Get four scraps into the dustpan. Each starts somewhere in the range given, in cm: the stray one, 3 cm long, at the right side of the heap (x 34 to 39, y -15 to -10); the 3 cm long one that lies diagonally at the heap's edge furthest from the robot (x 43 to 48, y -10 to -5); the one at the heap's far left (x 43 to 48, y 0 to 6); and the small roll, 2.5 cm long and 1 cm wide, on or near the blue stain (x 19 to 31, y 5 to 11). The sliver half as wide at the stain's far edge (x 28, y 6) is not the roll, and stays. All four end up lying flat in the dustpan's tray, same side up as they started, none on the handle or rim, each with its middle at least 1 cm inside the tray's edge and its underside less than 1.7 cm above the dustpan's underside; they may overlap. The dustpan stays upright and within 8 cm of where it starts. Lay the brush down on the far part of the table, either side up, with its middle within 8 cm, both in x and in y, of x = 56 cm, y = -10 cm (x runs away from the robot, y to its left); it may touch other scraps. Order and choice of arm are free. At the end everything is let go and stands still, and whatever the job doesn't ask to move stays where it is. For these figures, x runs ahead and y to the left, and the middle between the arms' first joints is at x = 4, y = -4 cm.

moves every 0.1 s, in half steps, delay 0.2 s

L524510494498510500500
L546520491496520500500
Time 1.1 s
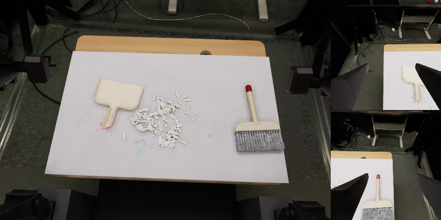C566 R595633338502563578600499499087 L412628344504561579600500495086

L583534485492536501496
L609544479490546501500
L627554474486548503485
L629558474482544505491
L631558474480536507483
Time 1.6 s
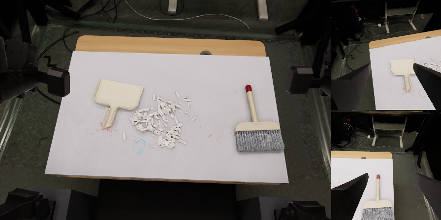C566 R595633338502563578600499499087 L430636341523566571595500469077

L629558474482530507494
L627560476483524509483
L627560478481520511495
L627560478483518513482
L625562478483514513495
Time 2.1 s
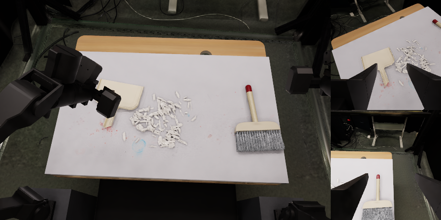C566 R595633338502563578600499499087 L462651334536578551582499443047

L625566480485510513482
L625566482485510513495
L621570484487508513492
L621572486489508511505
L614576489493508508500
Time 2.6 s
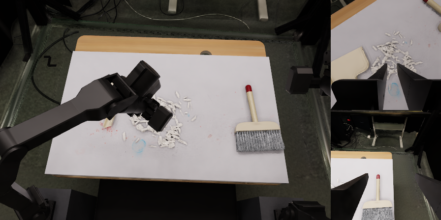C566 R595633338502563578600499499087 L494668329531589535575500434022

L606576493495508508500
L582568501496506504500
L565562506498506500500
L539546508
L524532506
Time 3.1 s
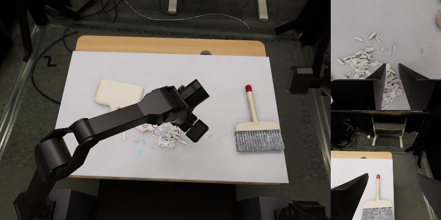C566 R595633338502563578600499499087 L519689327526592528571501429022

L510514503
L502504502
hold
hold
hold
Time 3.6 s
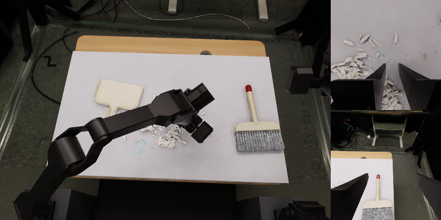C566 R595633338502563578600499499087 L522693328527592527570500429022

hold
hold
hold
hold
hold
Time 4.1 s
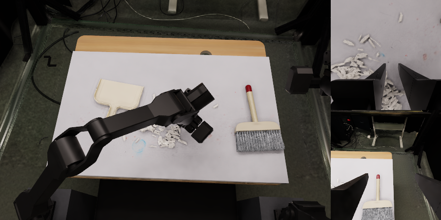C566 R595633338502563578600499499087 L522693328527592527570500429022

L519496513506504494500
L540490524511508487500
L565490542524516472500
L582490553534522462500
L577504551530522464500
L569508544524518472500
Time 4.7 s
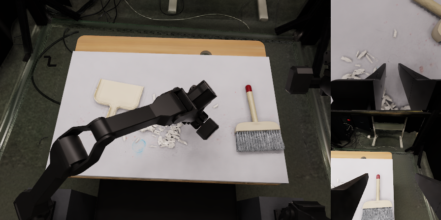C566 R595633338502563578600499499087 L531692334541584534565500424022

L548512529513510485500
L533510520506504496500
L515504511
L504504504
hold
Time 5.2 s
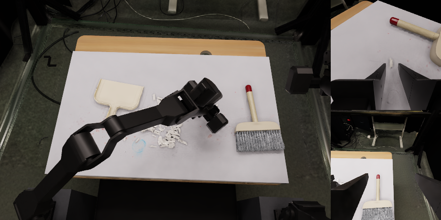C566 R595633338502563578600499499087 L544694342558571540556501417022

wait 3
L508510505498502500500
L517520513498506500500
L517528515
L515532513500504500500
L508526507
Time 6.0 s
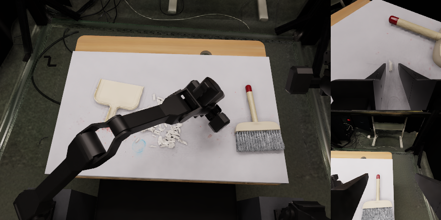C566 R595633338502563578600499499087 L547697343559571538554500416022

L504518504
L500510502
L500512500
L500510498
L498508498
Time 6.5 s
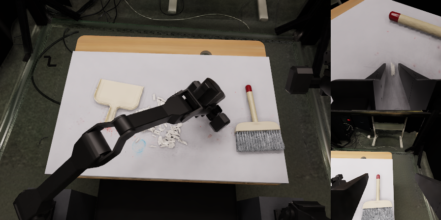C566 R595633338502563578600499499087 L549701345560570538553500415022

L498508500
L498508500
L498506500
L498508500
L498508500
L498506500
L498506500498500500477
L498506500498500500477
L500508496498500502490
L498504498
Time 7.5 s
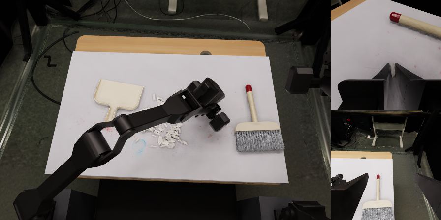C566 R595633338502563578600499499087 L549701345561570538553500415004

L500506498
L498506498
L496490498
L494482496
L492472495
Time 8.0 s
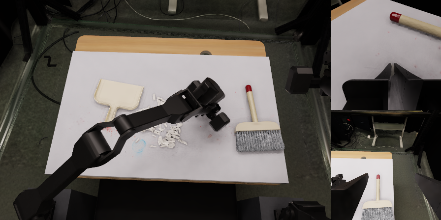C566 R595633338502563578600499499087 L549701345560570538553500415004

L492464497
L496472498
L500484500
L500492502
L502492502
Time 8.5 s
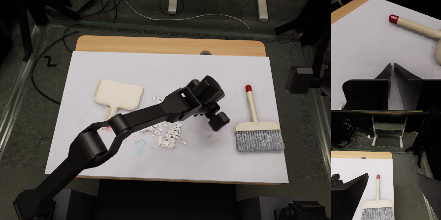C566 R595633338502563578600499499087 L547697344559572537553500415004

L502492502
L500492502
L500496500
hold
hold
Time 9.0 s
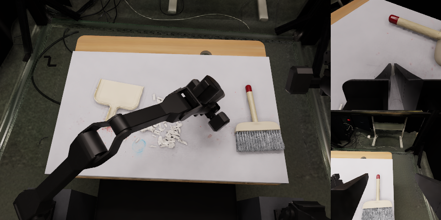C566 R595633338502563578600499499087 L547697344559572537553500415004

hold
L484484503
L468468506500498500496
L431460512500494500496
L401456516500492502496
L377466520498492504496
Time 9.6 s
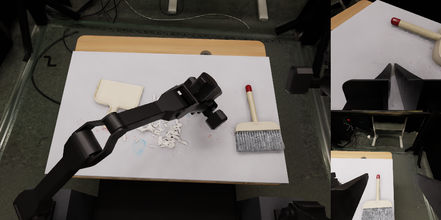C566 R595633338502563578600499499087 L542693344559572537554499416004

L369470522498492504496
L365478521498492504496
L365484521496492504496
L363492521496490504496
L363494523496488504496
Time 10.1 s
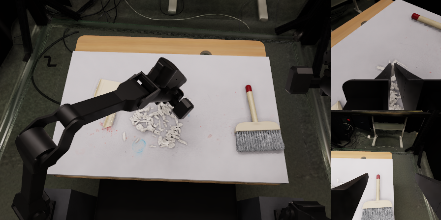C566 R595633338502563578600499499087 L512684350554574541560500420004

L363504523496486506496
L365508521496484504496
L365518521496480504496
L365526521496478502496
L377540520498476502496
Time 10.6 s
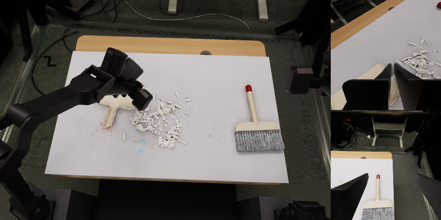C566 R595633338502563578600499499087 L477683355546577544570499428004

L387550517498472502496
L419560511500476500496
L444562508500482500496
L474550504500492500496
L488538503
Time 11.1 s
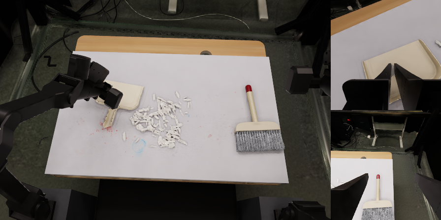C566 R595633338502563578600499499087 L451693359536577552583500444004

L496520500
L498508500
hold
hold
hold
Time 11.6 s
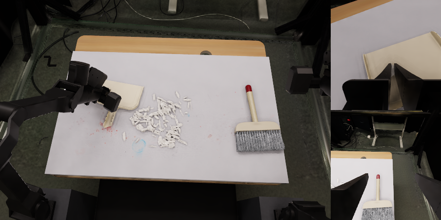C566 R595633338502563578600499499087 L449700360535577553584499446004

L500500500500500500514
L500500500500500500514
L500498500500500500513
hold
L504480498
L510460497500502500500
L541438487
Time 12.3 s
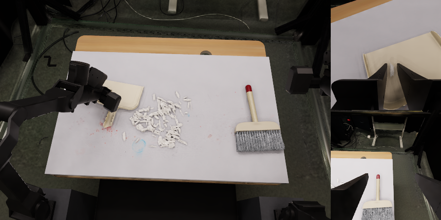C566 R595633338502563578600499499087 L449699360534578553584499446018

L571432477496500498500
L602440469494492498507
L614454469492484499507
L624472466492474499508
L624486470490468499500
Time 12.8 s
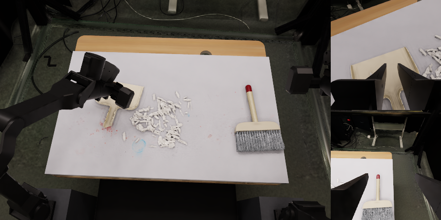C566 R595633338502563578600499499087 L468684355533579552586498449026

L625500474490466501506
L627506476492466501505
L619522484492470501500
L608530493494474500500
L580540505496484502500
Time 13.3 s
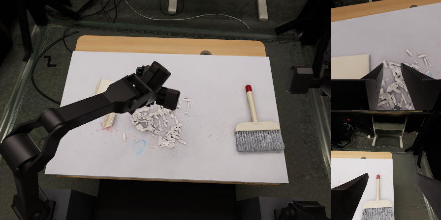C566 R595633338502563578600499499087 L496684349519583553596496473032

L559544512498494502500
L533536516
L517528517500498500500
L507514508
L502504502
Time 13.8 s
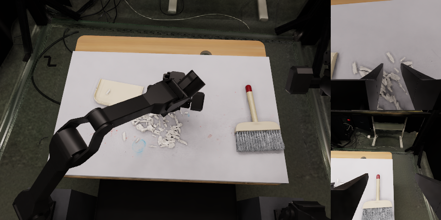C566 R595633338502563578600499499087 L513695351512584552598497482032

hold
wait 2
L501508512
L501516522
L504526524
L501532520502500498500
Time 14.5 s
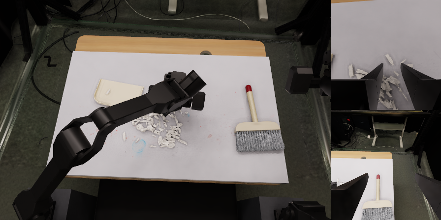C566 R595633338502563578600499499087 L513696353512584553598497483032

L503524512
L502518506
L500514500
L500512500
L498512498
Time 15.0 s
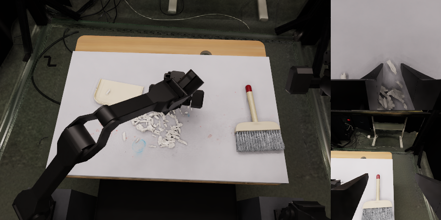C566 R595633338502563578600499499087 L513701356513583554598495483032

L498510498
L498510498
L498508498
L500508498
L498510498
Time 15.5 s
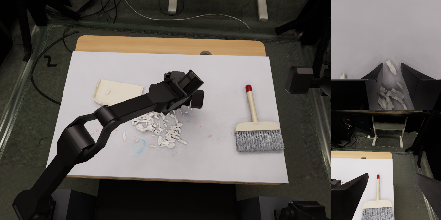C566 R595633338502563578600499499087 L513701357513583555598495483032

L498508500
L498510498
L500508498
L498510498
L498510500
L498510498
L498506498
L498502498
L500504498498500502467
L500506498498500502467
L498506500498500502481
L504496498498502498494
L502498496498502500494
L500502496498502500494
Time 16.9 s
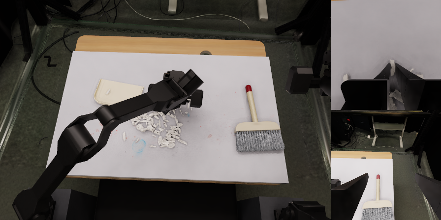C566 R595633338502563578600499499087 L512701357512583554599497484006

L500492496
L500478494
L497468492
L497464492
L500480496
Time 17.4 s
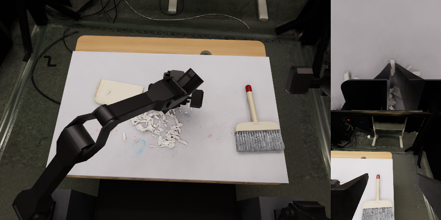C566 R595633338502563578600499499087 L512699356512584553598496483006

L502492500
hold
hold
hold
L486482501
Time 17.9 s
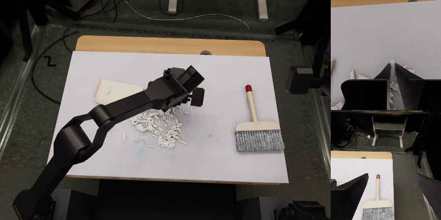C566 R595633338502563578600499499087 L512695355513584553598496482006

L474464502500502500494
L434456502500516500494
L400458502500526500494
L376474502500536500494
L368484502500542500494
L364504503502542502494
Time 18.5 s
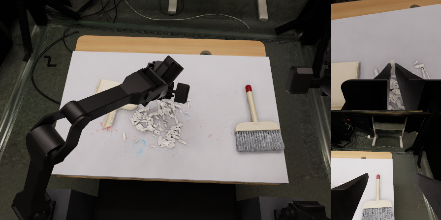C566 R595633338502563578600499499087 L497687356519584551596495471006

L366516503500540500494
L378532502500526500494
L388544501500516500494
L416556501500502500494
L444560502500492500494
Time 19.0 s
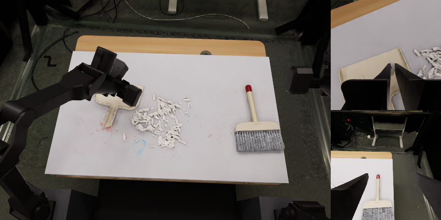C566 R595633338502563578600499499087 L465689357534584542583494445006

L474548500500494500494
L486538499
L496520498
L500508498
hold
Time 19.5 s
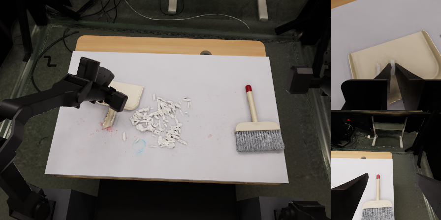C566 R595633338502563578600499499087 L454700357533584543584494447006

hold
L500500498500498500514
L500500498500498500512
L502500500500500500511
hold
L508480497
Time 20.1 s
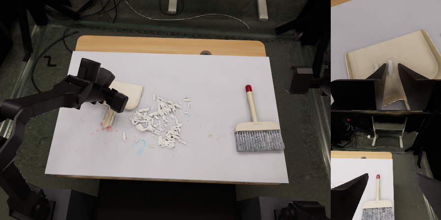C566 R595633338502563578600499499087 L454700356534584543584494447019

L516458497
L551446489494478502500
L583444481488456505500
L601456476484438507507
L597474478484428507507
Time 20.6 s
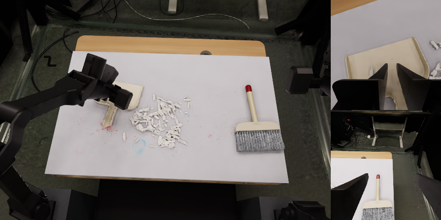C566 R595633338502563578600499499087 L461693355528585544589494455016

L595492480485430509506
L593500484489432509500
L578518493492452507500
L566530500494468504500
L537532508496486502500
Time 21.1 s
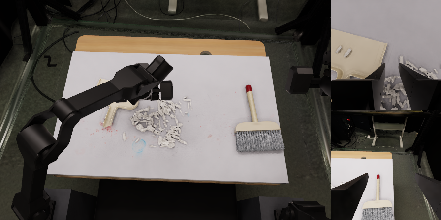C566 R595633338502563578600499499087 L485689351496591541599500510024

L517528509
L504516506
L500506504
hold
hold
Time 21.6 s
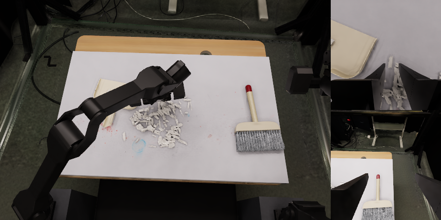C566 R595633338502563578600499499087 L492696352490592538598503520024

L499506508502498500500
L497514516
L497522516
L497524516
L499522508
L500516502
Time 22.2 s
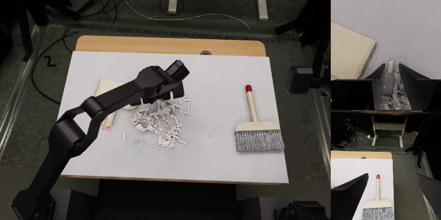C566 R595633338502563578600499499087 L491700355489592539598502521024

L500510500
L500508500
L500506500500500502475
L498504500500500502475
L498504500500500500488
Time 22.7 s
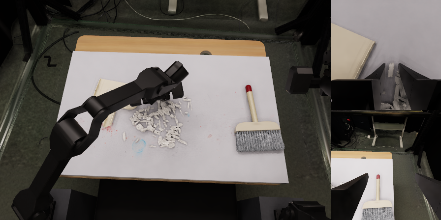C566 R595633338502563578600499499087 L492701356490591539598502521012

L498506498498500500493
L498506498498500502494
L498504500500500502494
L500492498
L498480496
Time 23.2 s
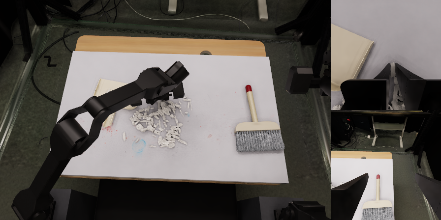C566 R595633338502563578600499499087 L492701356490591540598502521006

L500470494
L502464496
L504474500
L502490500
L500496502
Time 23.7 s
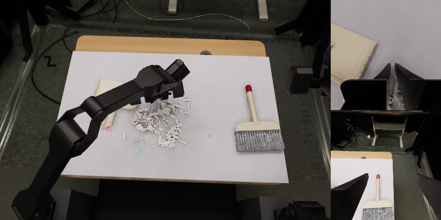C566 R595633338502563578600499499087 L491697354489591539598504520006

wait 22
L494482500500508500494
L484464501498514500494
L460458505498536500494
L438458506500554500494
L420482505498568500494
